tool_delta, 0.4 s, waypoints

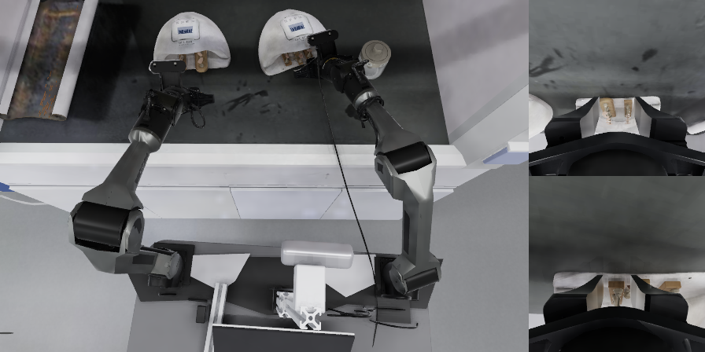R 139 826 614, -23 71 67, -95 0 -32, 28. L -206 765 465, -3 81 59, -100 0 -5, 43. Camera 852, 0 95 31, 100 0 0

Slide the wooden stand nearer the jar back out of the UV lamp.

R547468408508506510499 L422471566496481495513
